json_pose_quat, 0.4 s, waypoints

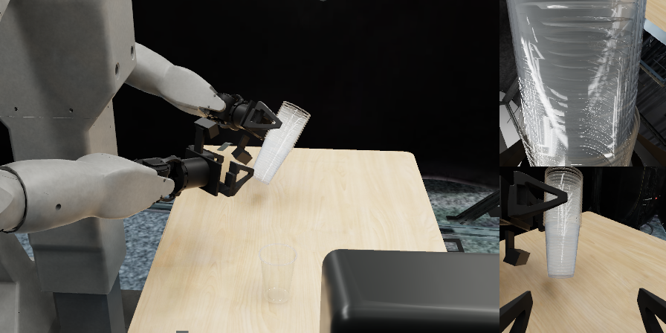R 345 -14 163, 67 72 -20, 73 -68 1, 89. L 448 150 174, 74 -67 4, 54 56 -63, 69. Camera 448 -1200 760, -5 89 -45, 100 6 0
{"right": {"position": [0.345, -0.014, 0.163], "rotation": [0.251, -0.710, -0.311, -0.580], "gripper": 0.089}, "left": {"position": [0.448, 0.150, 0.174], "rotation": [0.548, 0.021, 0.694, -0.468], "gripper": 0.069}}

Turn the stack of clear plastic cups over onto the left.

{"right": {"position": [0.340, -0.021, 0.176], "rotation": [0.251, -0.710, -0.310, -0.581], "gripper": 0.090}, "left": {"position": [0.454, 0.192, 0.158], "rotation": [0.614, 0.134, 0.675, -0.386], "gripper": 0.059}}
